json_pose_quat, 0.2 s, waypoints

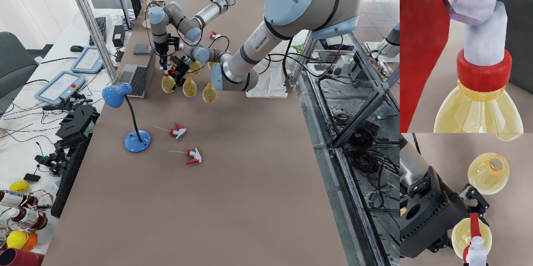R 614 65 178, 0 0 -100, -1 100 0, 17. L 612 65 27, 61 55 -57, 66 -75 -1, 81. Camera 368 1117 1009, 3 -58 -82, -100 -3 -1
{"right": {"position": [0.614, 0.065, 0.178], "rotation": [0.000, 0.007, -1.000, 0.001], "gripper": 0.017}, "left": {"position": [0.612, 0.065, 0.027], "rotation": [0.167, -0.830, -0.310, -0.433], "gripper": 0.081}}

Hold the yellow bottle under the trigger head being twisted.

{"right": {"position": [0.613, 0.064, 0.176], "rotation": [0.001, -0.025, -1.000, 0.001], "gripper": 0.000}, "left": {"position": [0.612, 0.064, 0.027], "rotation": [0.165, -0.830, -0.312, -0.431], "gripper": 0.088}}
